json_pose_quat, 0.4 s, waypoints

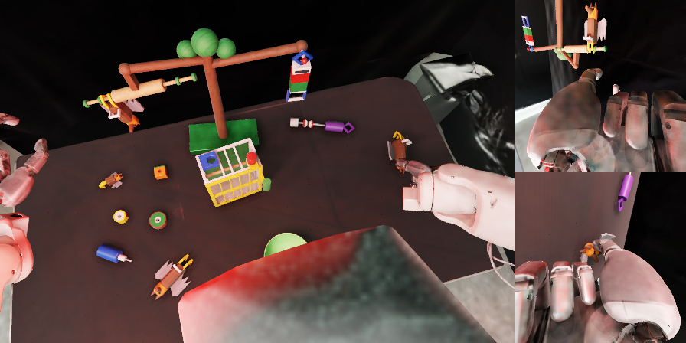R 391 -414 41, 66 30 -69, 34 71 62, 21, tips -42 -83 195, -39 -110 196, -23 -78 100, -3 -80 92, 15 -86 82. L 543 345 322, 74 -55 -38, 66 54 51, 41, tips -46 77 196, -45 126 197, -19 78 98, 0 79 93, 19 85 82. Camera 190 34 806, 35 -10 -93, -27 -96 0
{"right": {"position": [0.391, -0.414, 0.041], "rotation": [0.291, 0.279, 0.876, 0.264], "gripper": 0.021, "thumb": [-0.042, -0.083, 0.195], "index": [-0.039, -0.110, 0.196], "middle": [-0.023, -0.078, 0.100], "ring": [-0.003, -0.080, 0.092], "little": [0.015, -0.086, 0.082]}, "left": {"position": [0.543, 0.345, 0.322], "rotation": [0.557, 0.478, 0.679, -0.013], "gripper": 0.041, "thumb": [-0.046, 0.077, 0.196], "index": [-0.045, 0.126, 0.197], "middle": [-0.019, 0.078, 0.098], "ring": [0.000, 0.079, 0.093], "little": [0.019, 0.085, 0.082]}}

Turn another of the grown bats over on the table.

{"right": {"position": [0.392, -0.413, 0.042], "rotation": [0.291, 0.279, 0.876, 0.263], "gripper": 0.044, "thumb": [-0.046, -0.073, 0.199], "index": [-0.042, -0.118, 0.199]}, "left": {"position": [0.544, 0.346, 0.322], "rotation": [0.557, 0.477, 0.679, -0.014], "gripper": 0.044}}
